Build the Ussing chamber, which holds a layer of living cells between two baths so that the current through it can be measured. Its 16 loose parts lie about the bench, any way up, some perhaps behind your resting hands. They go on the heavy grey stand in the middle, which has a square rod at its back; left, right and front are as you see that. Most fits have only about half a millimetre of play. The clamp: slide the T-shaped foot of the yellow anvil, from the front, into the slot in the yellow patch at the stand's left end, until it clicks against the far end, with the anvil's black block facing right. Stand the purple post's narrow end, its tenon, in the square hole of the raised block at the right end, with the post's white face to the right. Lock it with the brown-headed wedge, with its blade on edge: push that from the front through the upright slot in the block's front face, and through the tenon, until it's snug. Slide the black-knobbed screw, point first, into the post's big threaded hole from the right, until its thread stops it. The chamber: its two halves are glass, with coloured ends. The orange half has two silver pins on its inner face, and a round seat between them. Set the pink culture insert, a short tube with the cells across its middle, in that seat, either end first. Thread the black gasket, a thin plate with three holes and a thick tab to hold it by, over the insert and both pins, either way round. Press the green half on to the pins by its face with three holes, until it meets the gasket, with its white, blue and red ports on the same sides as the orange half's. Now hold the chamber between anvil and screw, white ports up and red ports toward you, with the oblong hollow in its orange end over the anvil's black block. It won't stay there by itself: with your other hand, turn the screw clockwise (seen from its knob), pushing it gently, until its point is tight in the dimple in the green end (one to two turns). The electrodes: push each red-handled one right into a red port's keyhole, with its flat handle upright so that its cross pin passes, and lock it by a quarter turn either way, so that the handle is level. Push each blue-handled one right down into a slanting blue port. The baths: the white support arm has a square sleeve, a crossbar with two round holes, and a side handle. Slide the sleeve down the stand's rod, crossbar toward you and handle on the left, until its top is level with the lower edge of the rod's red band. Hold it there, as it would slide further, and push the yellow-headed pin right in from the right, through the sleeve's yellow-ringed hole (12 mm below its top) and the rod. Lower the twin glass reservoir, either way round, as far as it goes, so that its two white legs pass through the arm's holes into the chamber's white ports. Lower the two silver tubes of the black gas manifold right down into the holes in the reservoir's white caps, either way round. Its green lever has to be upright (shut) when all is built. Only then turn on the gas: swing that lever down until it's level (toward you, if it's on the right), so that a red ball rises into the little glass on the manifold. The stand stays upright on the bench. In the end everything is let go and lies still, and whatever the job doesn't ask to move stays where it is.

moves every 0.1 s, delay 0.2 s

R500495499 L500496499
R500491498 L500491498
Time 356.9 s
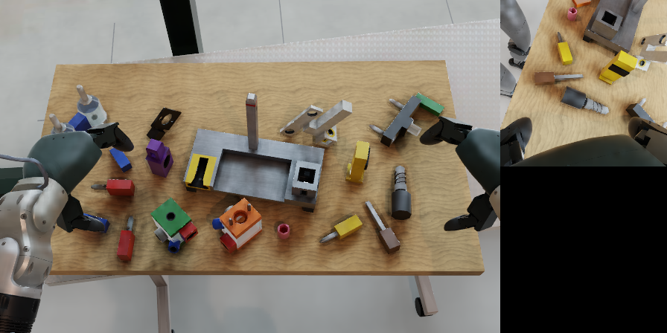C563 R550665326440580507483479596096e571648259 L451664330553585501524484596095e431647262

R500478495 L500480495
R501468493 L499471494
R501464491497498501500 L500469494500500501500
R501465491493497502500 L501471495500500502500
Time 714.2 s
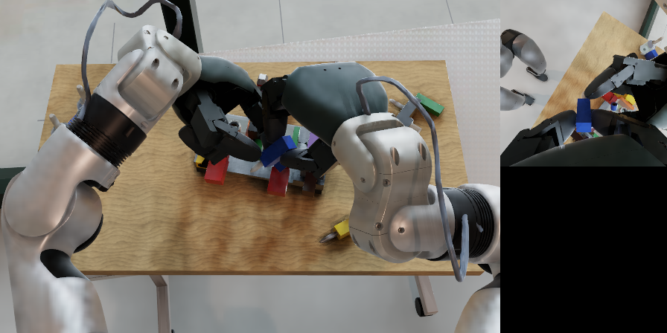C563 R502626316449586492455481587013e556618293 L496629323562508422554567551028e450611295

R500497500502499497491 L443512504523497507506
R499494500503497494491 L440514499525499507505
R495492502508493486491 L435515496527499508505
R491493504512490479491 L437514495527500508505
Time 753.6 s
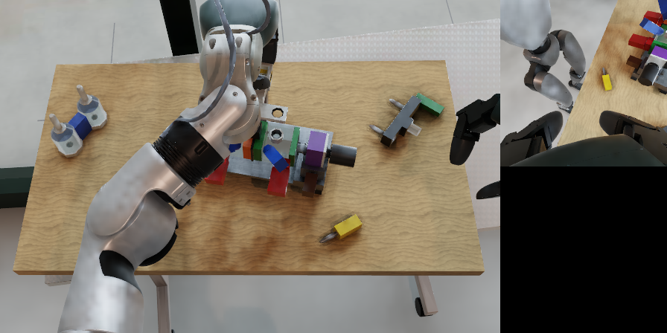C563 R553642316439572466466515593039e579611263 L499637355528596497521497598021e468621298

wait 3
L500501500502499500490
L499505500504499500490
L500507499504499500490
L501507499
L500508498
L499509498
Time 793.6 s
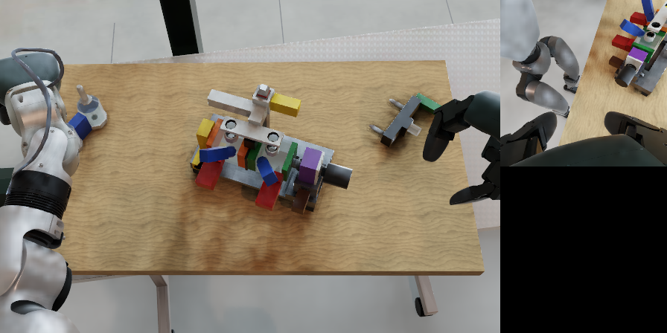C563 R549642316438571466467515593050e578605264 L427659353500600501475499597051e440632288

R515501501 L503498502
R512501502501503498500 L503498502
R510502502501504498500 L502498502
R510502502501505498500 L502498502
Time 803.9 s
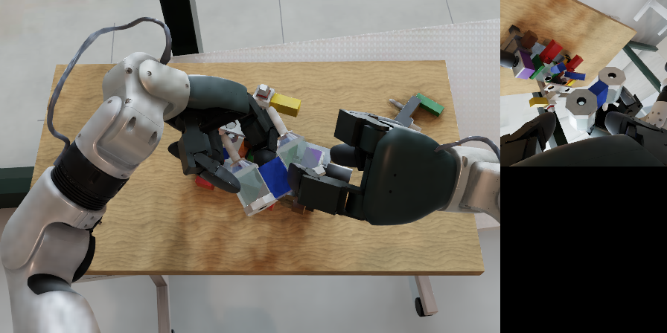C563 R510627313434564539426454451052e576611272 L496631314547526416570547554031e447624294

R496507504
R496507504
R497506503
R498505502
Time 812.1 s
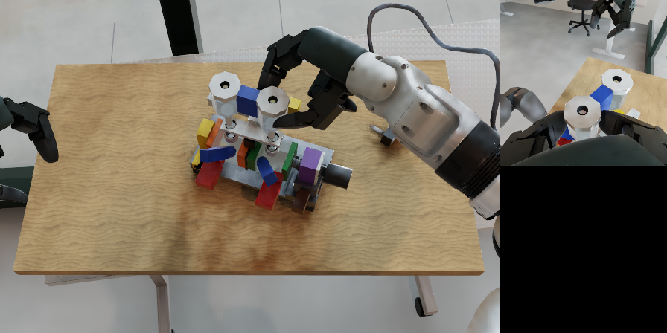C563 R499634333420549465460500592030e558613292 L435640322558575468535513593048e422624266

R499511500
R499511499
R499509500
R499507500
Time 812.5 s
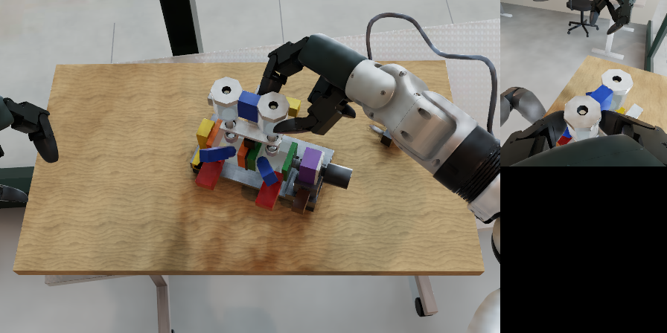C563 R499637333420548465461501592030e559615292 L435640322558575468535513593048e422624266

R499506500
R499506500
R499506500
R499507499
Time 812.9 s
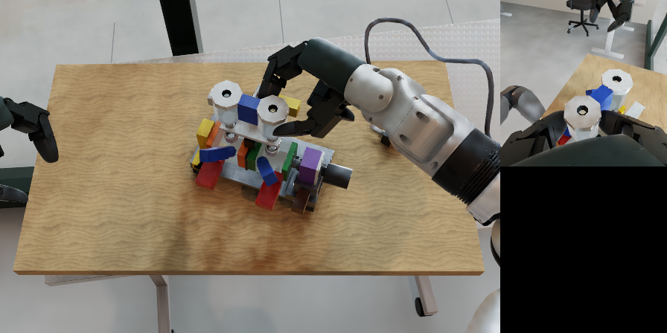C563 R499638333420548465461500592030e559616292 L435640322558575468535513593048e422624266

R499509499
R499510500
R499510500
R499510500
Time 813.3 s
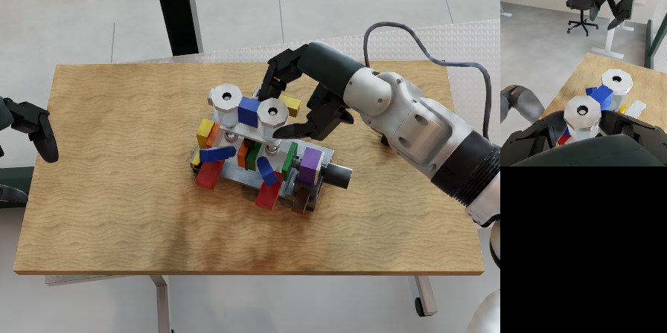C563 R499640333420548465461500592030e559617292 L435640322558575468535513593048e422624266

R499508499
R499506500
R499504500
R499504500
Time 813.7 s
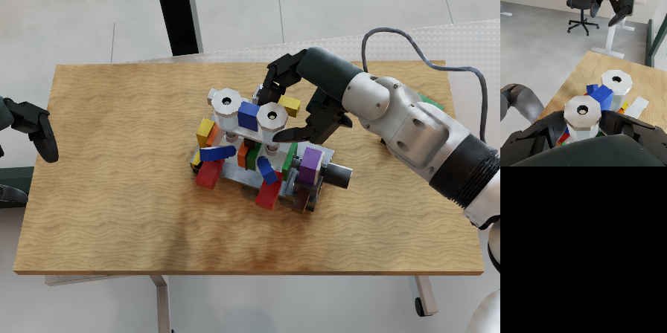C563 R499642333420548465460500592030e559617292 L435640322558575468535513593048e422624266

R499504499
R499504499
R500503500
R500503500
R500503500
R500503500
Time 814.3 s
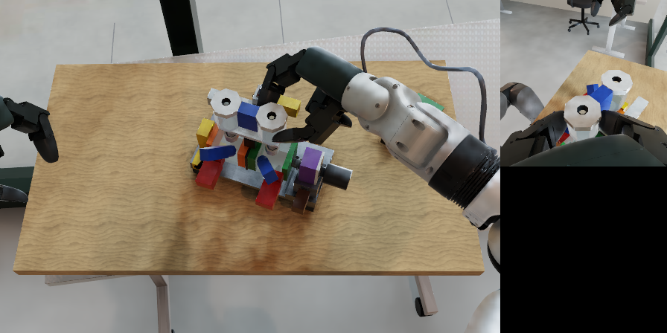C563 R499642333420549465460500592030e558617292 L435640322558575468535513593048e422624266

R500503500
R500502500
R500502499
R500503500
R500503500
R500502500
R500502500499500499530
R500503500499500499530
R504500501498500500521
R510494504499500500515
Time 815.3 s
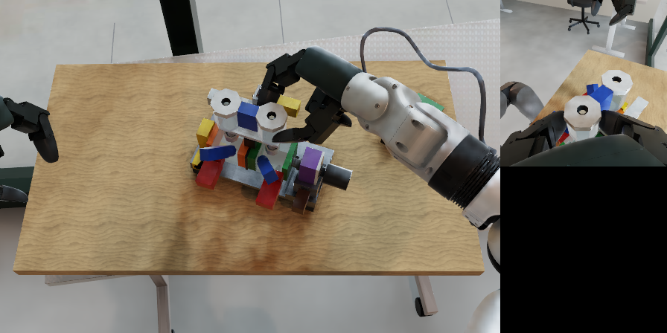C563 R498643333421550464459500591039e559617292 L435640322558575468535513593048e422624266

R518489506501502501510
R523486508503504501508
R529492502506509503490
R532500496508512505489
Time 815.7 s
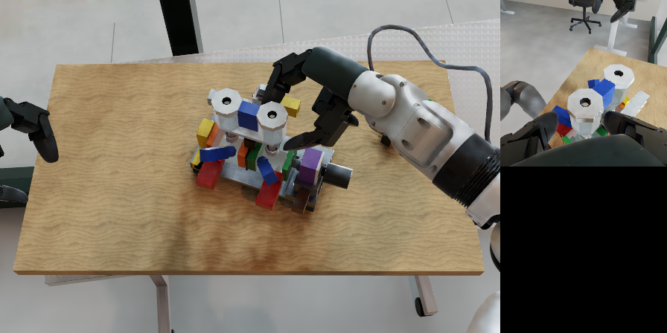C563 R504641335420550466462501592049e561618289 L435640322558575468535513593048e422624266

R537511485511516507493
R537517478513518510500
R532520476514518510500
R525517479514517510500
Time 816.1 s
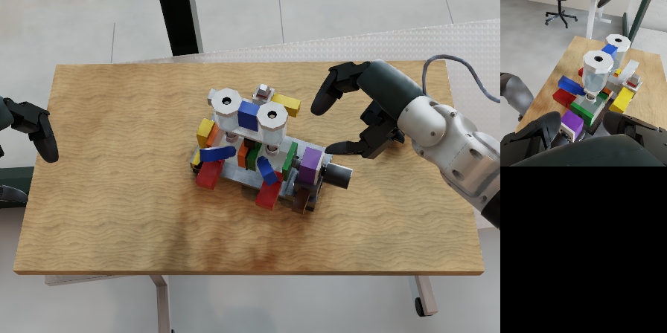C563 R519649332414550490482490598043e571620280 L435640322558575468535513593048e422624266

R516514485513516509500
R513514488512515507500
R502512495510511504500
R495511498508509503500
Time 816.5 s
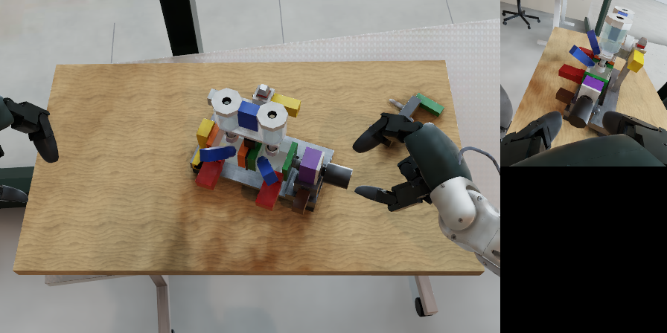C563 R526657326410541515505475597042e577624270 L435640322558575468535513593048e422624266

R491507502504505501500
R493506501
R498504501e499507500
R500502500e500505497
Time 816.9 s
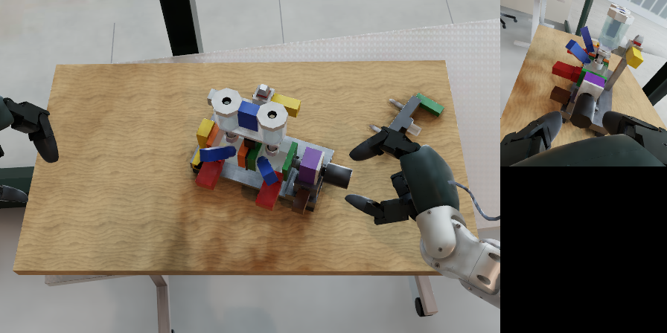C563 R523660326410537525513469594042e577628269 L435640322558575468535513593048e422624266

R502499500
R501497501
hold
hold
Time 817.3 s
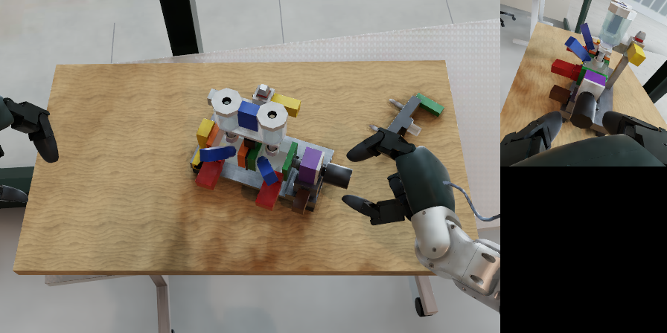C563 R523661326411537525513469594042e576630269 L435640322558575468535513593048e422624266

hold
hold
hold
R497502501
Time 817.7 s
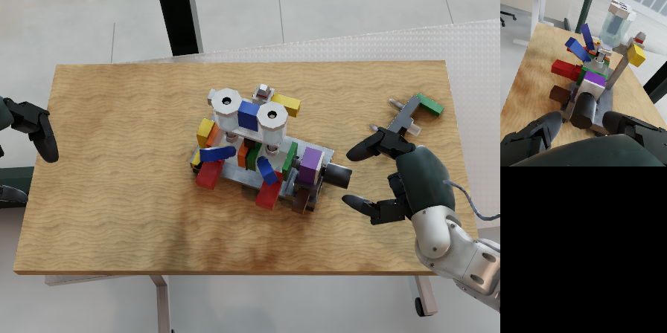C563 R523660326411538525513469594042e576630269 L435640322558575468535513593048e422624266

R493504502
R491505503
R491506504501501500500
R494505502501501499495
R497503501501500499495
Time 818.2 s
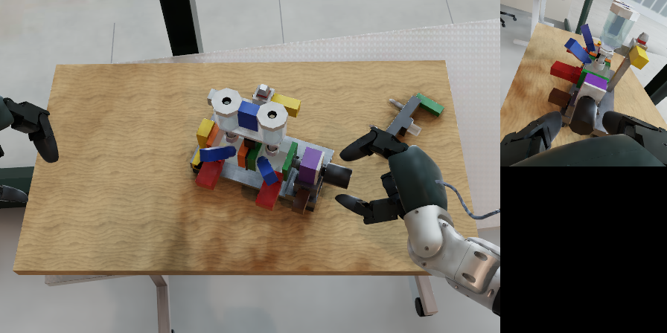C563 R520661327411537525513469594042e575631270 L435640322558575468535513593048e422624266

R500502500500500499491
R499501500500500500491
R499501500500500500491
R499501500500500500491
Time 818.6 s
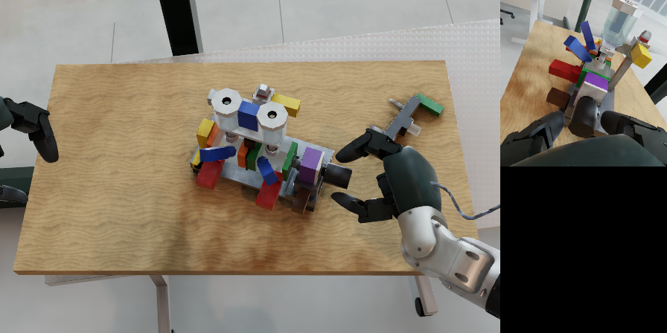C563 R520662327411538525513468594035e574632271 L435640322558575468535513593048e422624266

R499501500500500500491
R499500500500500500491
R499500500500500500491
R500500500500500500491
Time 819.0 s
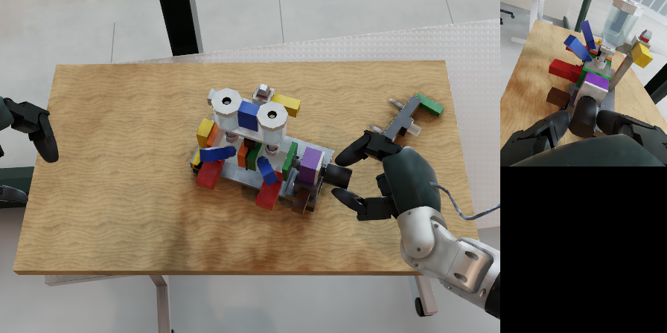C563 R520662327411538526513468594026e574632271 L435640322558575468535513593048e422624266

R500500500500499501495
R499500500500499501495
R499500500492499503495
R499500501484500506505
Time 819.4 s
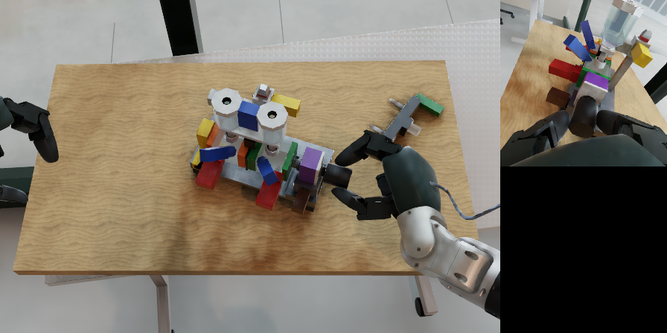C563 R520662328411538525513468594026e574632272 L435640322558575468535513593048e422624266

R499500501470500512500
R499500501461500515500
R499500501456500517500
R499500501455501518500
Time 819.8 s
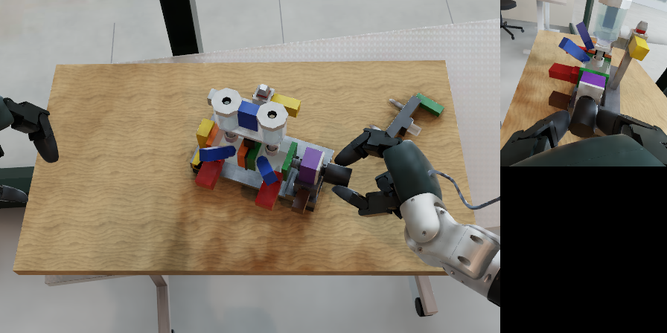C563 R520662328407535512513502599026e573629274 L435640322558575468535513593048e422624266

R499501500455501519500
R499501500455501519500
R500501499461501516500
R500502498468502513500
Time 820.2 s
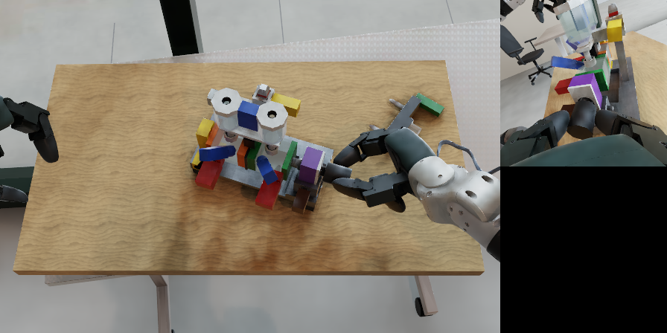C563 R519661329402519498508552585026e570626280 L435640322558575468535513593048e422624266

R500501497480502508500
R500501498490501505500
R500501497495501503500
R500500498497501502500
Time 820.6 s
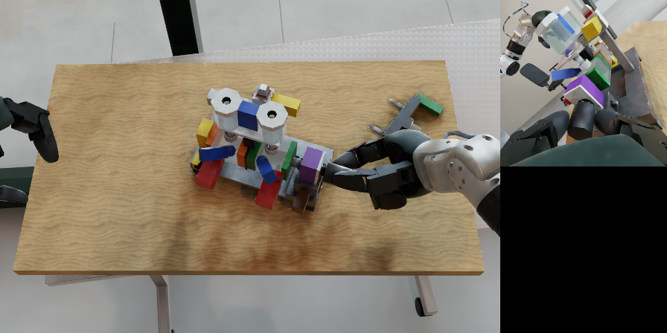C563 R519661329401511496505568573026e567625284 L435640322558575468535513593048e422624266

R500500498497500502500
R500500498497500501500
R500500498
hold
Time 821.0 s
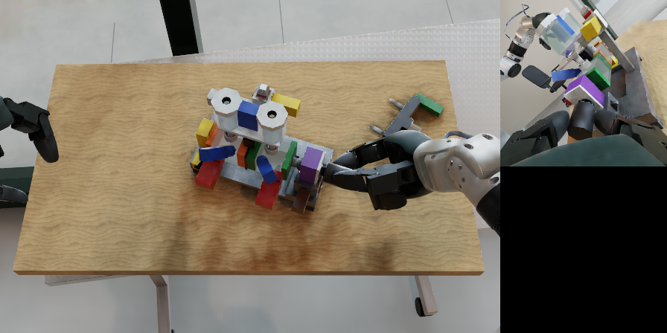C563 R520660329401510496504569572025e567625284 L435640322558575468535513593048e422624266

hold
hold
hold
R499500499499500501524
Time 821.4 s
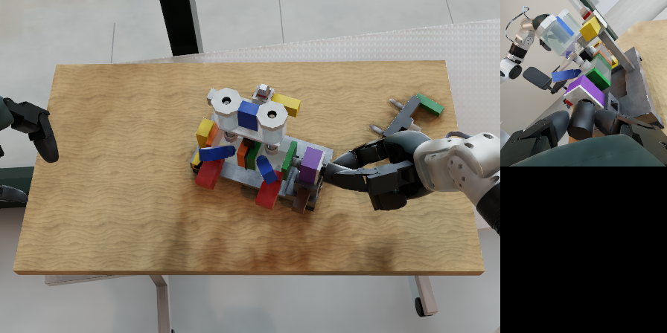C563 R520660329401510497504570572025e567625284 L435640322558575468535513593048e422624266

R500500499500500501524
R505500500500500500516
R509497504503501500511
R518497505503500499508
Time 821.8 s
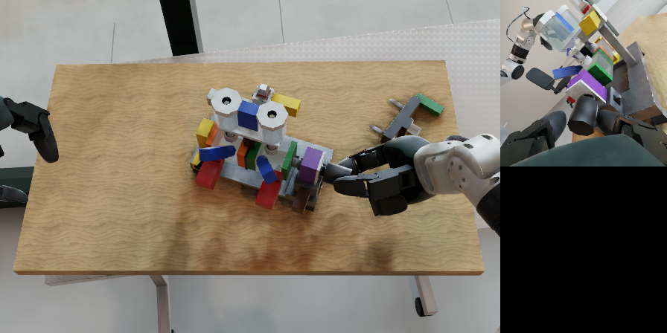C563 R520661327400508495503572569035e567625284 L435640322558575468535513593048e422624266

R525496506505500497506
R524499507510494489494
R519499508516489483494
R514500509520484478500
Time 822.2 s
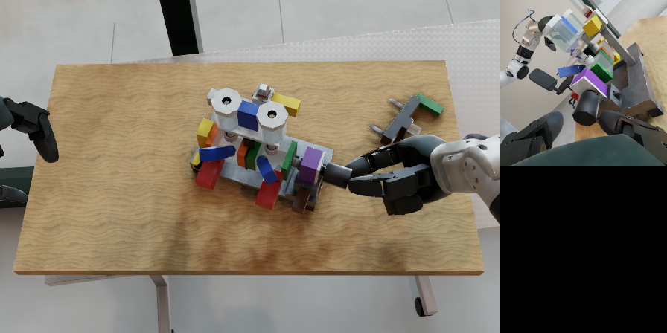C563 R526660328401510494503571570038e568623283 L435640322558575468535513593048e422624266

R513502510522483476500
R511502511522481475500
R511502512523481475500
R510501512523481475500
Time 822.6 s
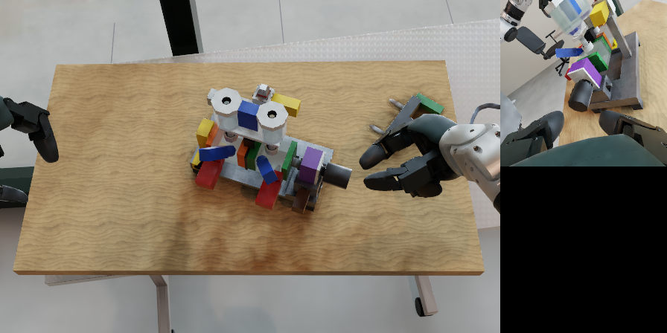C563 R530661329411540478502551586037e568620284 L435640322558575468535513593048e422624266

R508502512523481475500
R507501513523481475500
R507501514523481475500
R506501514523480475500
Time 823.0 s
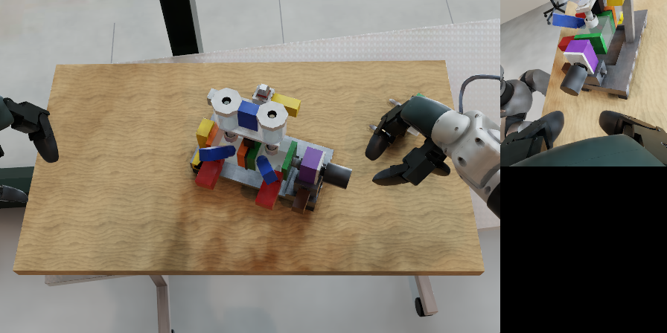C563 R533664332431568473493531595037e568618284 L435640322558575468535513593048e422624266

R505501514523480475500
R504501514523479475500
R503501514523479475500
R503501515523479475500
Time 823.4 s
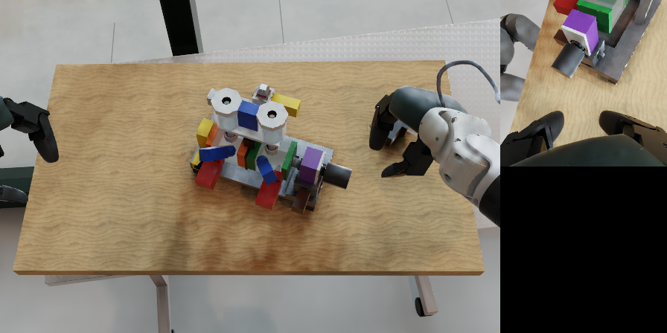C563 R536666335459589479477513597037e567617285 L435640322558575468535513593048e422624266

R503501515523480475500
R503501515523479475500
R502500515523479475500e498506502
R501501515523478476500e498508502
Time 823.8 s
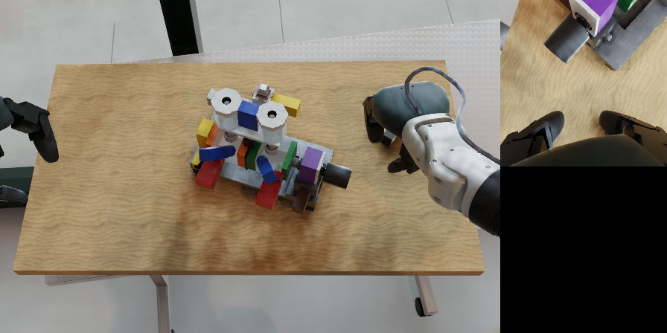C563 R538669338486599492459501591037e566617286 L435640322558575468535513593048e422624266

R500500516524478476500
R500500516524478476500
R501504514522479475500
R502505513520481478500
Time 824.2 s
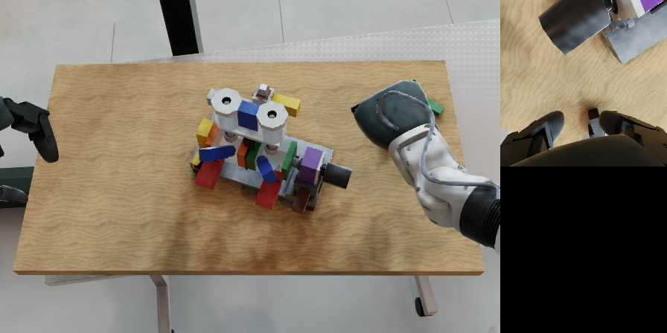C563 R540671343512598516438495579037e565619287 L435640322558575468535513593048e422624266

R503506512518483481500
R503506510512489488500
R501505508507494493500
R500501506504496497500
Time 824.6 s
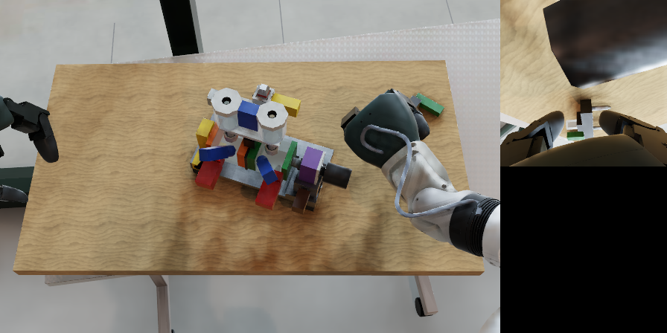C563 R543675347528589536425497566037e563622288 L435640322558575468535513593048e422624266

R499498505503497498500
R498497503502497499500
R497497503502497499500
R497497502502497499500
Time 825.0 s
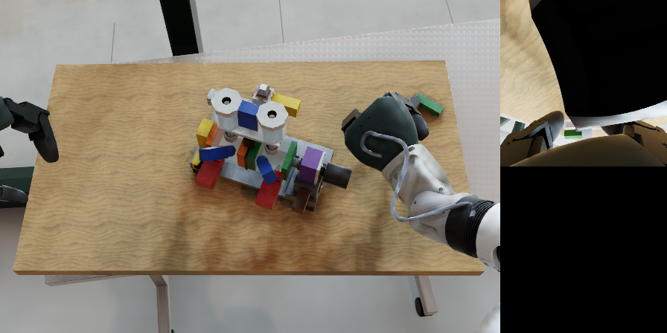C563 R543675348529588537424497565037e563623288 L435640322558575468535513593048e422624266

R497497502502497499500
R497498502502497499500
R498498502
R499499501
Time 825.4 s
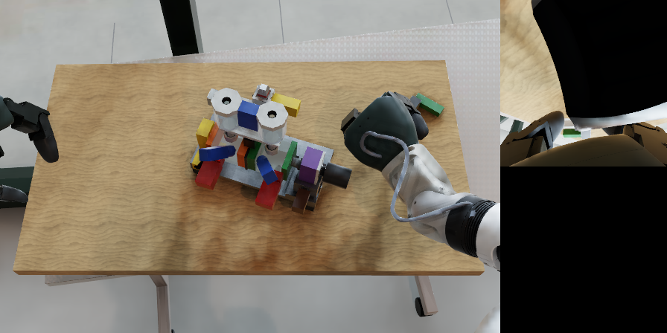C563 R543675348529588539423497564037e563623288 L435640322558575468535513593048e422624266

hold
hold
hold
hold
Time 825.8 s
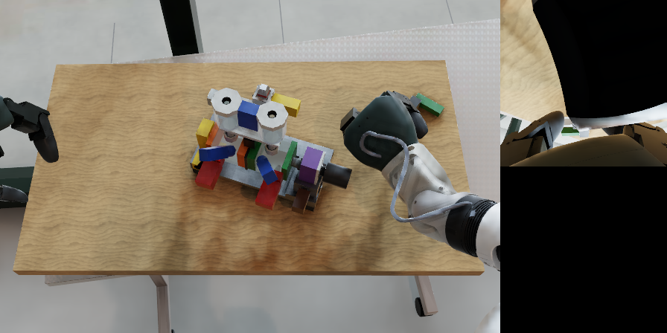C563 R543675348529587540423497563037e562623288 L435640322558575468535513593048e422624266

R501503502
R503507504
R505511506
R506513507
R506509505
R506505503
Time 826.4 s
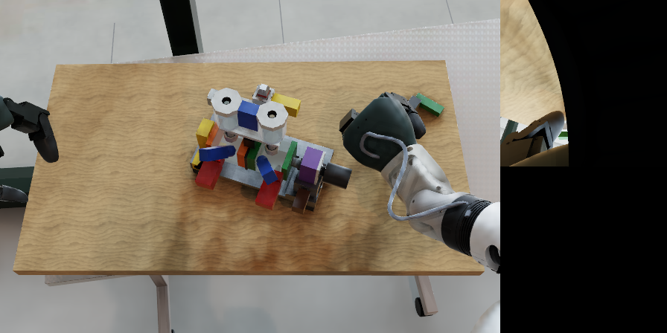C563 R543678350529587541421497562037e561625289 L435640322558575468535513593048e422624266

R504503501499502501488
R503502500498502501488
R502502499498501501491
R502502499
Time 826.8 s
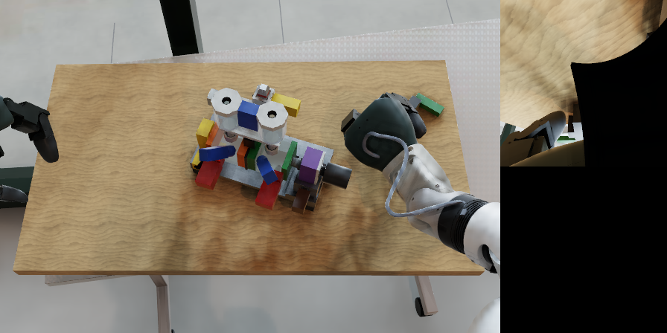C563 R544679351529586541421497562029e560627289 L435640322558575468535513593048e422624266

R503500500
R503500500
hold
R501500500500501500476
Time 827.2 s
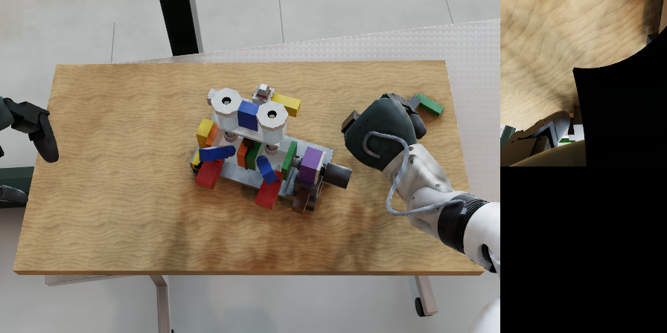C563 R544679351528587540422497562026e560627289 L435640322558575468535513593048e422624266

R501500500500501500476
R501500500500500500486
R501500500500500500491
R500500500500500500491
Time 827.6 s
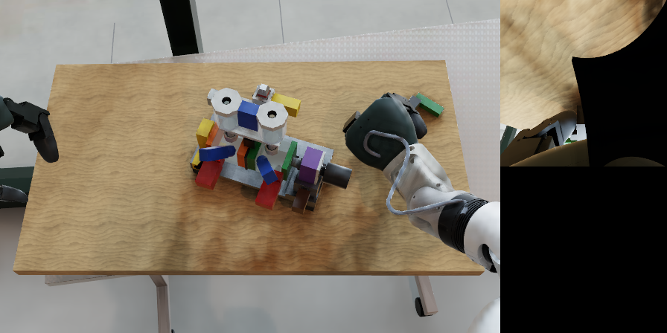C563 R544679351528587540422497563013e561626289 L435640322558575468535513593048e422624266

R500500500500500500491
R500496500
R500491500
R499486500
R498483499
R498489499
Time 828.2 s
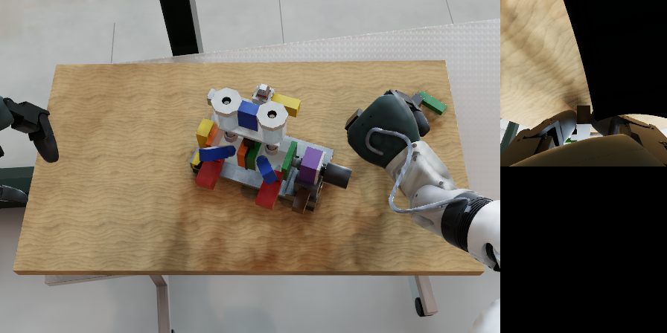C563 R545676351529587540423497563013e561624289 L435640322558575468535513593048e422624266

R497496499
R497500499
hold
R498500500
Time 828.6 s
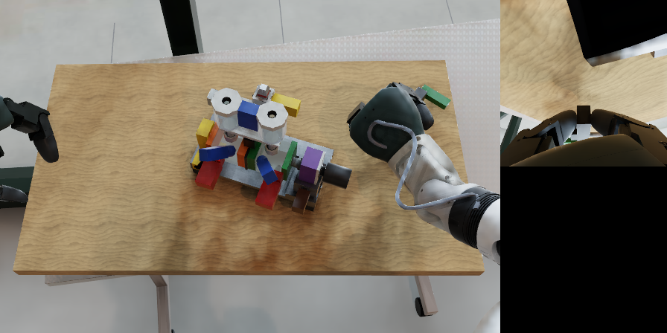C563 R545674350528588539422497563013e562622289 L435640322558575468535513593048e422624266

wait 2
R499496500500500501491
R498493500499500502491
R496484499496501505491
R495477498493502508491
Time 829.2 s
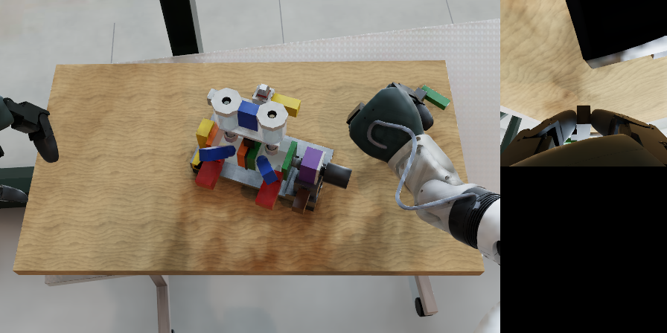C563 R545673350528588539422497563013e563621288 L435640322558575468535513593048e422624266

R491470495488503513491
R486466491485504516491
R482463488483504519491
R480462486482504520491
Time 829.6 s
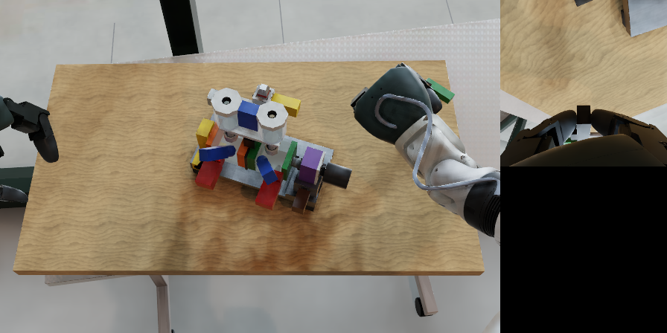C563 R543663349520594528426496567013e565615287 L435640322558575468535513593048e422624266

R478463485482504520491
R477464485482504520491
R476465484482504520491
R477465484482504520491
